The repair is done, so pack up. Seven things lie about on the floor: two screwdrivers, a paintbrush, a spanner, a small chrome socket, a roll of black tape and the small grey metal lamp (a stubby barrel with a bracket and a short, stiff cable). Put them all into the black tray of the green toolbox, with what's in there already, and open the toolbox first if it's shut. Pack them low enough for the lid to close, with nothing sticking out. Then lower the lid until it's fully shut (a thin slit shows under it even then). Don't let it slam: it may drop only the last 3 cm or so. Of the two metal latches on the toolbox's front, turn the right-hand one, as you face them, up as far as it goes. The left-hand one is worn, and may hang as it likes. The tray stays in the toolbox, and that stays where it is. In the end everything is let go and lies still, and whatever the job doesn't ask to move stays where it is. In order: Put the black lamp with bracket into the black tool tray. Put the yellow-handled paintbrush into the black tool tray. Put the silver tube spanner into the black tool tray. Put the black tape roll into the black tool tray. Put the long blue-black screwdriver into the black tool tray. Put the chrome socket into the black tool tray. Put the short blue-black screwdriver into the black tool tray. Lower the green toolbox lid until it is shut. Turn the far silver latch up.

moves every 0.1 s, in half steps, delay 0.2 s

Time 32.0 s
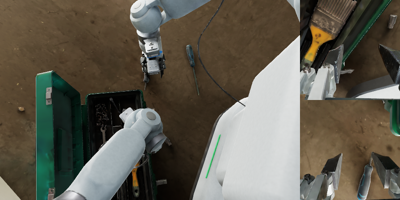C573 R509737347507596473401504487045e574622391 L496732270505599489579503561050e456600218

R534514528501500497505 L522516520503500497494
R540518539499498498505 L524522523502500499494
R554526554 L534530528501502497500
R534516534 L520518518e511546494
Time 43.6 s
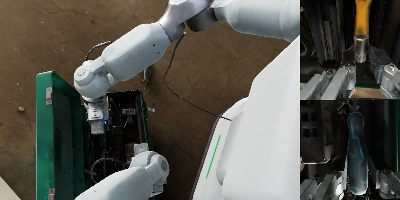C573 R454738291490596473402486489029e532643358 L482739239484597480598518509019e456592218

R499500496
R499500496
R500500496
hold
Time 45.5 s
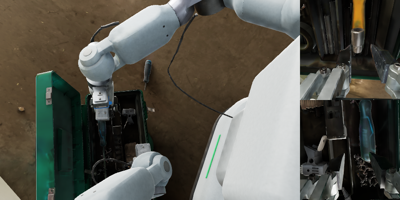C573 R461727303490596473401488493037e541639369 L484734239484597481598517508027e456588218

R536506561500508496507 L519484506504504499500
R534510562501508497507 L522486502504504499500
R536514563500508496505e540482532 L525486504506506498500
R536516563500508496500e538482528 L527486503506506498500
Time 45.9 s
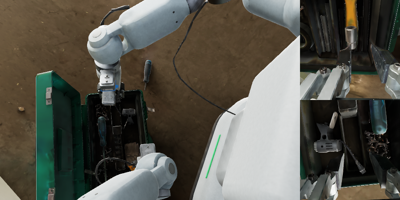C573 R468728316491596474400490499043e549636376 L487731240485597484599516505027e456586218

R533518567501506497500 L526486501504504499500
R534520564501506497500 L526486501504504499500
R534526562501508497505 L525486504506506498500
R533528560501506497505 L526488501505506496500
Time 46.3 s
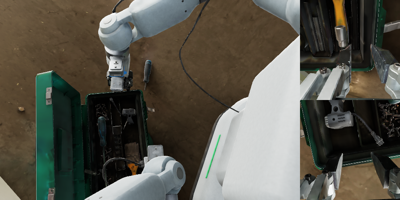C573 R474731329492596475400493504043e557634381 L492729241485598487599515502027e456585217

R536530561500506496500 L525488499505504496500
R533534560501506497500 L526488501506504498500
R531538561501506497500 L529488502506506498500
R533540560 L530490502504506499500
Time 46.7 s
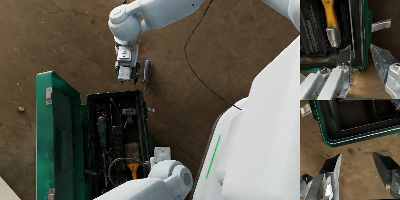C573 R481736340492597476400494507048e563633384 L497726241487599492599513499027e456585216

R532542558499504498500 L530492500503506497500e500512487
R534546558499506498500 L532492501505506496500e498512484
R534548556 L530490502505504496500
R532548557501504497500 L532492501505506496500
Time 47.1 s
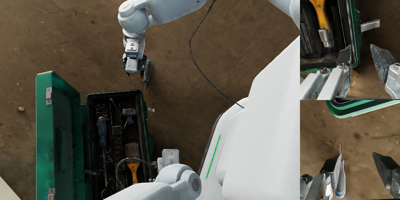C573 R487744351493597475401495510048e567633385 L502724242487599495599512495027e456586215

R532548557 L530492502506506498500
R532546552 L530494500506506498500
R525532538 L523496498
R520526531501504497500 L518496497501502497500
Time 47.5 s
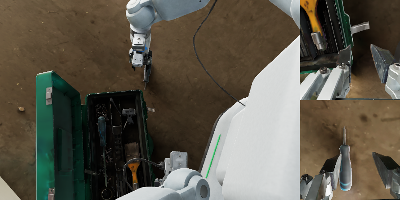C573 R492753361493597475401496511048e570634385 L508723243489599500599511492027e455588215

R515524529e508512493 L515496501503502497500
R516524526e508514493 L515496501504504499500
R513518517 L514498497
R510514515 L513498500
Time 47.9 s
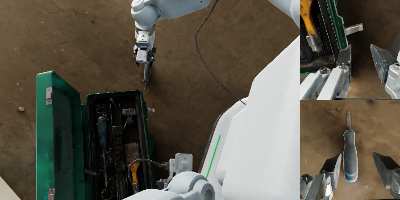C573 R495758366494597476401497513048e571635384 L510722243490599502599510490027e455588215

R507514512 L511498500501502497500
R506512511 L510498503
R505512509 L506498500
R505512509 L506498500
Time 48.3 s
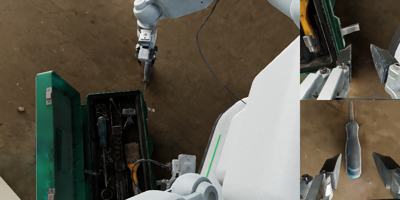C573 R497760369494597476401497513048e571636383 L512722243491600503599509489027e455589215

R507512508 L507498502502502499500
R506508504 L507498502
R505504502 L506500500
hold
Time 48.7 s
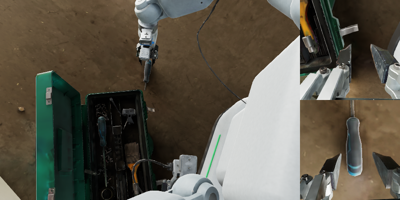C573 R498761371493597476401497513048e571637383 L513722243491600503599510488027e455589215

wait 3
R501532497502502499500
R500562494
R504578488
R506548498
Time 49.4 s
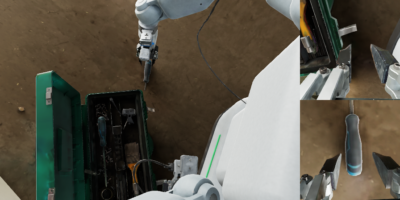C573 R497767370493597477401496513048e570639381 L513722243491600503599509488027e455590215

R506524504
R500514504
R497510497500500500460
R499506498499500498460
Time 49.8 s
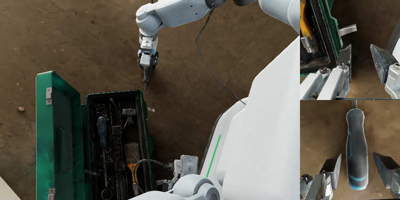C573 R498774370493597477401497514048e566643378 L513722243491600503599509488027e455590215

R501502502500500500463
R500500500500500500469
R500500500500500500469
R500502500500500500469
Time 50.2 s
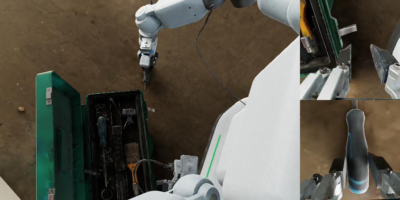C573 R498775369494597476401497514031e566642378 L513722243491600503599509488027e455590215

R500460500
R500420500
R496392500499496503490
R486384490498490505490
R487426488497492503490
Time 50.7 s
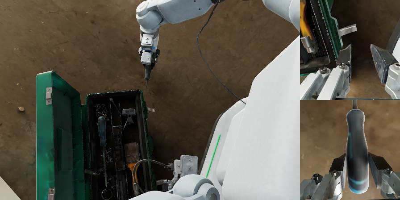C573 R499766370495597477401498514031e570639381 L513722243491600503599509488027e455590215

R489470493e510496503
R497494497e506506498
R499498496
R497498497
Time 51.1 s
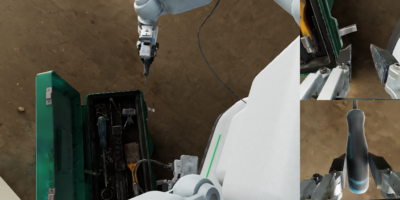C573 R498754369494597476401497510031e574634385 L513722243491600503599509488027e455590215

R497498497
R497498497
hold
hold
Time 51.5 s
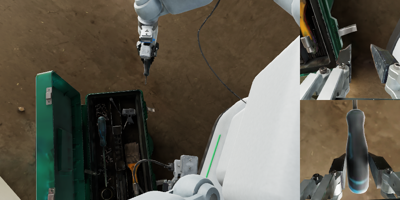C573 R498754369494597476401497510031e575633385 L513722243491600503599509488027e455590215

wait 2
R505470490499498503490
R512442481499494503490
R511424462499492503490
R505422438499492503490
R493438424497492503490
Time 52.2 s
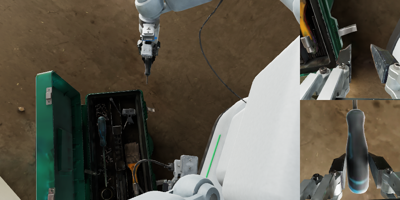C573 R500745365495597475400496507031e578631387 L513722243491600503599509488027e455590215

R490460427497492503490
R490472433499494503490
R488480432499494503490
R486486426498494501490
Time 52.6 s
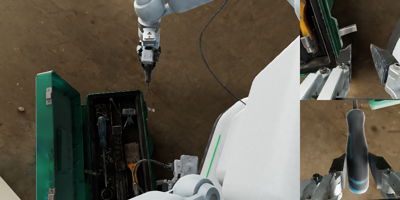C573 R499736351494596473400494503031e579628388 L513722243491600503599509488027e455590215

R486490428500494500490
R484490429500494500490
R486492428498494501490e479526484
R487494430e480526482
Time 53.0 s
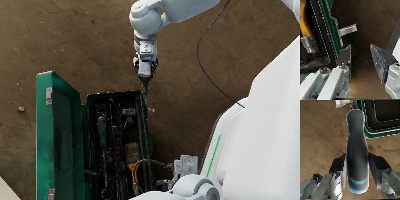C573 R496733337495596472400494499031e576631387 L513722243491600503599509488027e455590215

R487494430499496503490
R486492428
R488494428498494501490
R486492428498494501490
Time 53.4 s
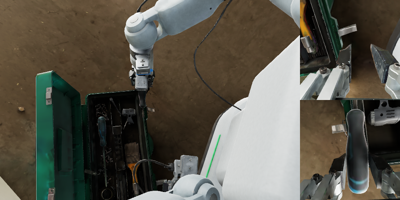C573 R492732323494596472400493497031e570636383 L513722243491600503599509488027e455590215

R485494431500496500490
R487494430500494500490
R489496430
R489498431501496502490
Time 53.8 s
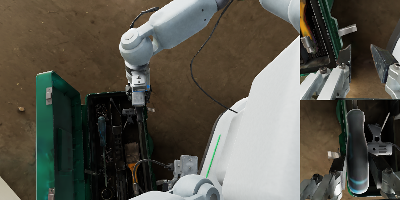C573 R490731308495595470401493493031e564640379 L513722243491600503599509488027e455590215

R491500431
R491504431498496501490
R491506429
R490508433
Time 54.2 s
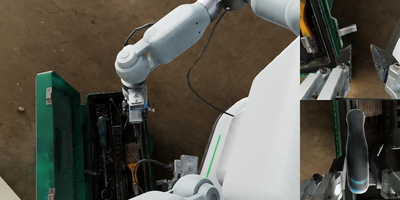C573 R488730294495595469401492490031e557645373 L513722243491600503599509488027e455590215

R494510432
R495512436
R497514441500498500490
R500512460
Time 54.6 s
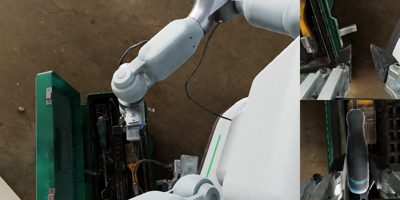C573 R486732280495595469401491490031e551649366 L513722243491600503599509488027e455590215

R498518473
R499524479
R499526481
R500522487
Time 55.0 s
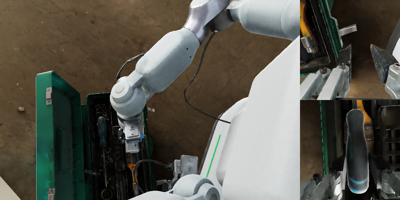C573 R485734273495595469401491489031e547651361 L513722243491600503599509488027e455590215

R500518489
R501514491
R501514491
R499514492e506516483
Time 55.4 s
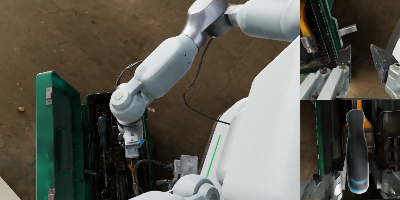C573 R485737270495595469401491489031e547653358 L513722243491600503599509488027e455590215

R501514491e508518482
R503510490
R499506498
hold
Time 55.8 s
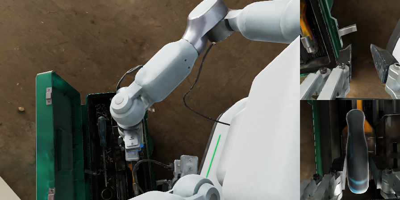C573 R485739268495595469401491489031e547655356 L513722243491600503599509488027e455590215

hold
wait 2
R500500500500500500514
R500500500500500500510
R500500500500500500508
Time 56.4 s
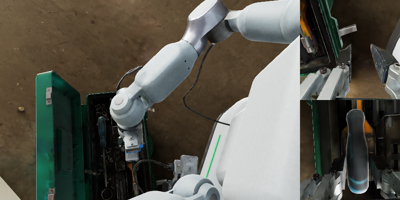C573 R485739268495595469401492489031e547655356 L513722243491600503599509488027e455590215

hold
R500470504501500502500
R498442507500500504500
R476418526499500513500
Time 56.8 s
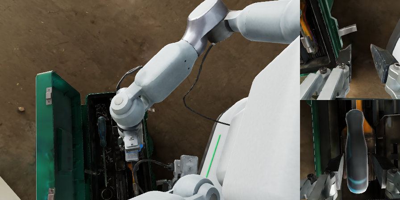C573 R485738268496595469401492489040e547654357 L513722243491600503599509488027e455590215

R460412542498500518500
R450412555497500516506
R448414556499500513506e505470537
R444420561500500511510e497466531
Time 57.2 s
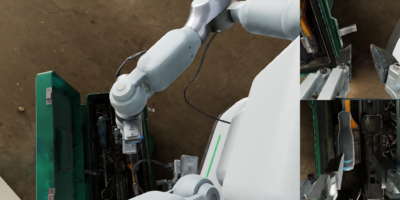C573 R479722275487594468402482489041e548650363 L513722243491600503599509488027e455590215

R444422561498500507507
R441424565500500506510
R440426567500502506507
R443426566500502504511
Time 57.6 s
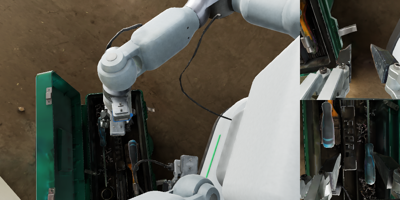C573 R468707286482593467404477488052e547643370 L513722243491600503599509488027e455590215

R442426568500502504508e476436534
R440426567500502506511e475428535
R439428572504502505508
R444430568501502504511
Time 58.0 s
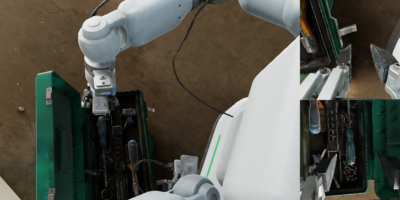C573 R458694297479591465404474489062e543635374 L513722243491600503599509488027e455590215

R441426567500502504507
R437428566500502506510e478430521
R434430565500502506507e475422520
R432450559503502508508
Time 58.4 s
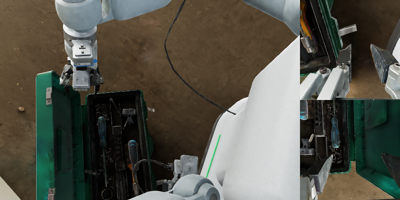C573 R446678309476590465405470489075e538623377 L513722243491600503599509488027e455590215

R436470545500502506505
R444480527500502504500
R462484518e484464502
R466490513500502504500e486464503
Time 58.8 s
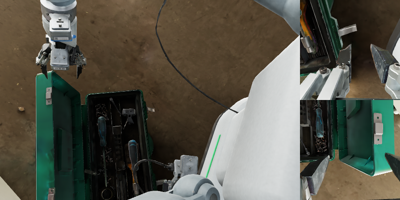C573 R433671319472590466407466489082e533614378 L513722243491600503599509488027e455590215

R466500517502500506500
R467502514
R472498506499500503500
R477498506e491480499
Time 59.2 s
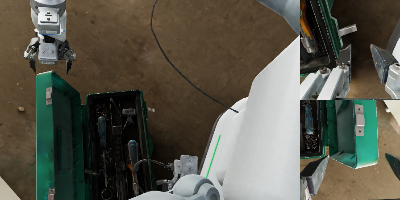C573 R426670320469588465408463489082e530610378 L513722243491600503599509488027e455590215

R481498507499502503500e494476502
R484498508
R487500505501500502500
R486498503
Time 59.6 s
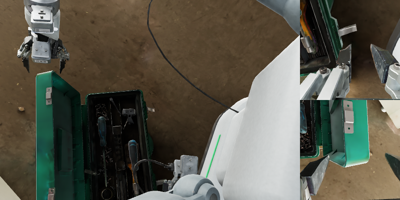C573 R423670321467588465408462490082e528608376 L513722243491600503599509488027e455590215

R486498503501500504500
R491498503
Re499488503
Re499488503
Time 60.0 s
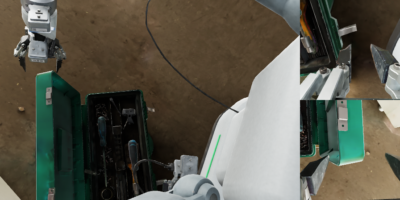C573 R420669322465587465409460490082e527607376 L513722243491600503599509488027e455590215

R500498504
R500498506
R500498504
R501498504
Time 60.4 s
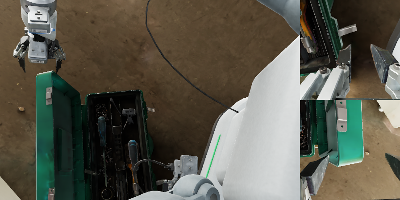C573 R420670321466587465409460490082e527606376 L513722243491600503599509488027e455590215

hold
hold
hold
hold
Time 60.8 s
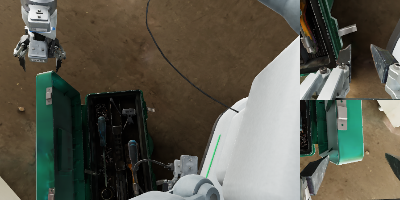C573 R420669322465587465409460490082e527606376 L513722243491600503599509488027e455590215

R492528490
R485556482
R493554481
R493550481499500496487
R482550481499500498487
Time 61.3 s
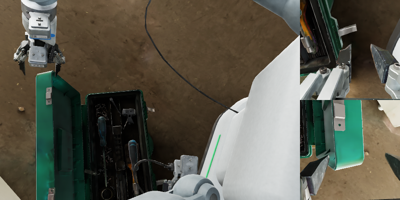C573 R418676319465587465409460490082e526609374 L513722243491600503599509488027e455590215

R507536485499498503485
R533508498498500507491
R557492511500500511495
R570488504499498513500
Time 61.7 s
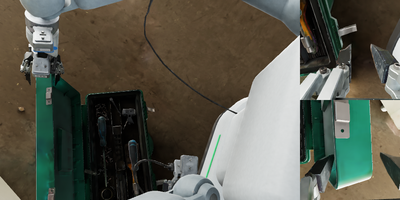C573 R419682318463586465410458491065e528612375 L513722243491600503599509488027e455590215

R559494497499498509500
R561500499499498509500
R570504500498498511500
R561508503499498509500
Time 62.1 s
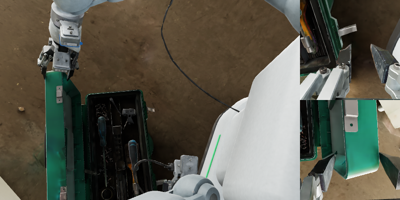C573 R429679320456582464414450491065e542613384 L513722243491600503599509488027e455590215

R559514499499498509500
R566512499498498511500
R563514502498500507500
R560520501499498509500e571514514
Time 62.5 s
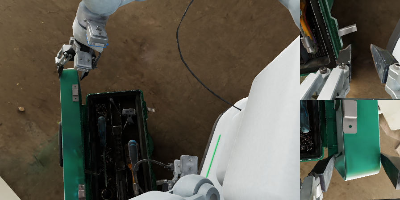C573 R442681322449578463418443492065e556614389 L513722243491600503599509488027e455590215

R563522502499498513500e581512512
R559524504496500508500
R557526498496498508500
R559530499499498513500
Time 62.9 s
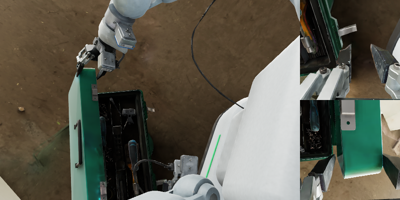C573 R453685323444574463422437493065e571615393 L513722243491600503599509488027e455590215

R556532503499500509500
R557536498498498507500
R553538499499498513500
R549540501498500507500
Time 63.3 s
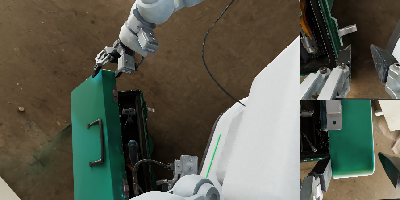C573 R462690324437568462429430493065e584614394 L513722243491600503599509488027e455590215

R548544497498500507505
R544544499499498513505
R545546500498498505500
R539548502498500507500
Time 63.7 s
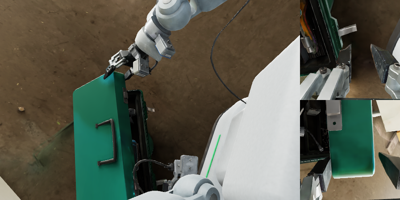C573 R471698325432562462435424493068e592613394 L513722243491600503599509488027e455590215

R533550503499500513500
R537552503498500507500
R531554503498500507506e518520491
R527560503498500511506
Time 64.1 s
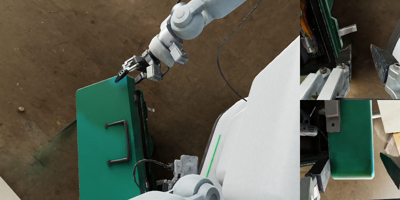C573 R478707325428557461440420494069e596614393 L513722243491600503599509488027e455590215

R525554504498502507505
R520550501498500507500
R515552499498500511500
R515560501498500511505
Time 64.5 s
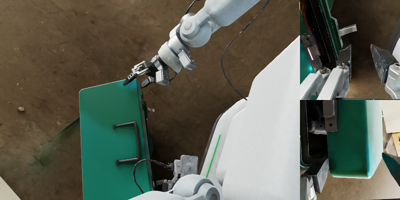C573 R481716326424551460446416495075e598618391 L513722243491600503599509488027e455590215

R513556500499500509505
R508546499498500507505
R506538500
R511526500
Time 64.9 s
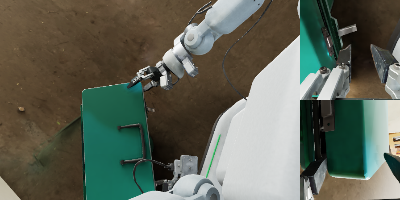C573 R483726326420545460453412496080e597624389 L513722243491600503599509488027e455590215

R515516501
R521512499
R523514498
R530512502
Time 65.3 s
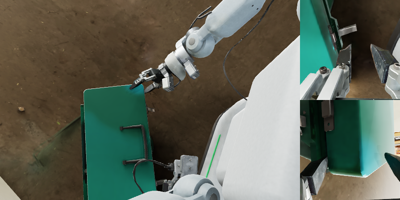C573 R486730327420544460453412496081e597626388 L513722243491600503599509488027e455590215

R536508504
R551508505e529490498
R559506504e532486499
R564508506
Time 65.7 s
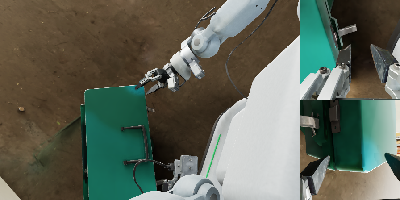C573 R492732327420544460454412496081e600624388 L513722243491600503599509488027e455590215

R566508505
R554534495497494497479
R534554487495490491479
R511568483494488489460
